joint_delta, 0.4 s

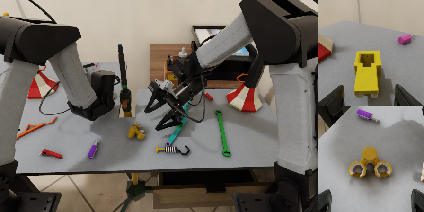R joints 28 121 72 -38 -58 -86, 262 -12 38, -37 76 -53, 90 43 -1, 82. L joints -27 130 47 61 -61 -19, 444 249 30, 80 57 -18, 58 -81 0, 52. Camera -166 -14 465, 75 -2 -66, -1 -100 3

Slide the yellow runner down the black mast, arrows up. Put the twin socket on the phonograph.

R544511468610516579501 L535514528497552519501
